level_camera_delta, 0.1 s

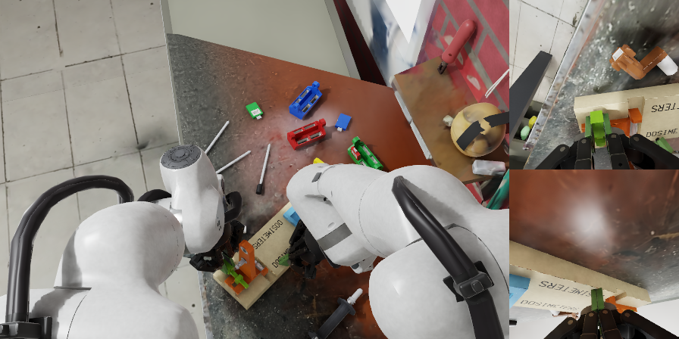R 67 1169 477, -53 85 -1, 1 0 -100, 1. L -60 1159 463, 18 97 -18, 70 0 72, 15. Camera 1208, 0 86 51, 100 0 0

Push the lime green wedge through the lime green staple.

R502498499500500500501 L503500498499500500485
